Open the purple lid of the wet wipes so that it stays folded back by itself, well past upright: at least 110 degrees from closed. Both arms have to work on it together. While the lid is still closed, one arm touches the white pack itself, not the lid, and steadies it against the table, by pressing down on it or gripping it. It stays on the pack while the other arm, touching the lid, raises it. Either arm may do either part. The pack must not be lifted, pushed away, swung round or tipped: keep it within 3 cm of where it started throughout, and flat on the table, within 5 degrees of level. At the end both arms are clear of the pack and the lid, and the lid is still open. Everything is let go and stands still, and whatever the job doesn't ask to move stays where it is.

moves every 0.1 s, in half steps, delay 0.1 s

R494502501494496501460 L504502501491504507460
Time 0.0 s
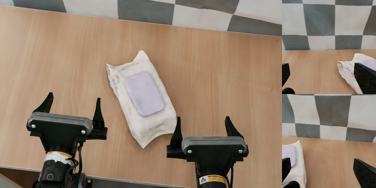C567 R533705325499527596600501501100 L462702335511522597599503488100

R486502502490492501460 L508506503480508515460
R480502503484488502460 L515508504471514524460
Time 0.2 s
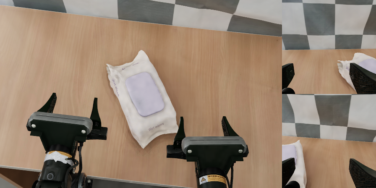C567 R532706325497529596600502502066 L463703335511527596599504487067

R476500505482486502460 L521508503468520529460
R475500505482486502460 L523508505466524529460
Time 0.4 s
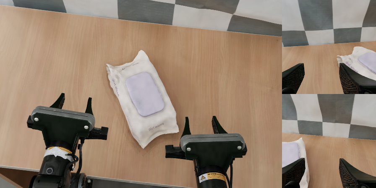C567 R531706325494533594600502506037 L464704336513536592598511482038

R473502506480486503464 L525510505465524527462
R471502506480484503480 L525508507465526525478
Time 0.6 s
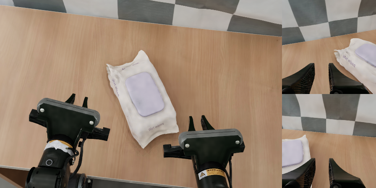C567 R529706326490538592600504509003 L466705336516546587595516474004

R470502504480484501500 L525510507465528525500
R471502506482484500500 L527510508467530525500
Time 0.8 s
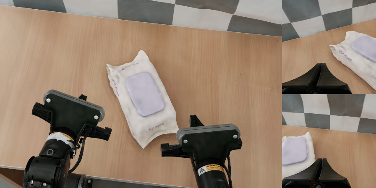C567 R527707326486543589599505513000 L467705336518556581592520466000

R471504506482484500500 L529512508467534523500
R469504506482484500500 L533512508466536519500
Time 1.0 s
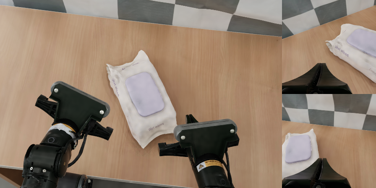C567 R524707326482548586598506517000 L469706337520564574587523456000

R469502506482484500500 L533512508468536516500
R469504506480484501500 L535512507468536515500
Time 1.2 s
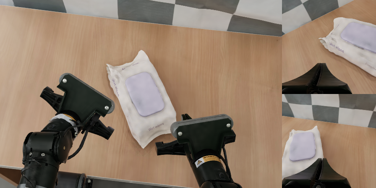C567 R522708327478552583597507522000 L471707337523572565580524445000

R471504506480484503500 L535512507468536515500
R471506506480484503500 L537514507469538512500
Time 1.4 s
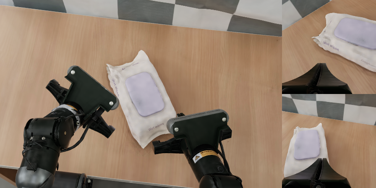C567 R519708327474556579596509525000 L473708338525579556574522436000

R469506506480484503500 L539514507469538510500
R467506509482484500500 L541516504469540508500
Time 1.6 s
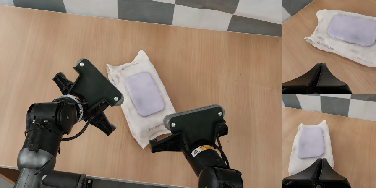C567 R517709328470560574595511529000 L475710339528584547566519427000

R469506508482484500500 L541514504471540508500
R476504505488488500500 L531510502478528503500
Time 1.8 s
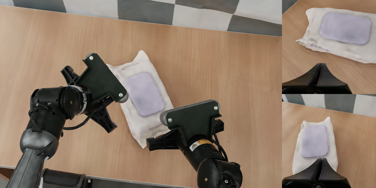C567 R514710328467564569594513532000 L478711339529588537557515419000

R480504505490490501500 L527510502482524500500
R480504505490492501500 L524510501484522500500
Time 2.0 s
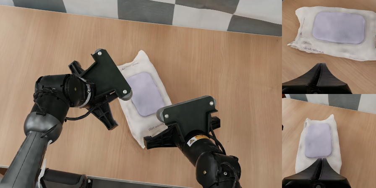C567 R513710329466566567593514534000 L480712340530591530552511415000

R480504505490490501500 L524508501484522500500
R482502504490492501500 L524508501486520500500
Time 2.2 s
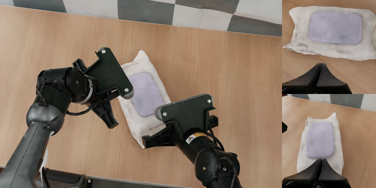C567 R512711329464567565592515536000 L481713340531592525547508412000

R482502502492492501500 L524508501486520498500
R482504502492492501500 L524508501486520498500
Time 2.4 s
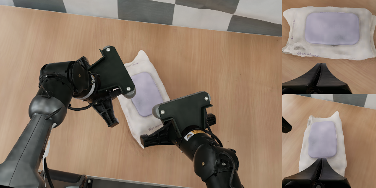C567 R511711330463569563592516536000 L482714341532593520543505410000

R484504502492492501500 L524506499486518498500
R488500502494494501500 L518504498490514497500
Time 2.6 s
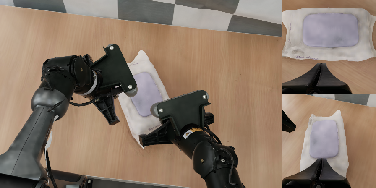C567 R510712330462570561591517538000 L483714341533593516538503408000

R492498501 L514502496492508497500
R494498501 L510500497495504497500
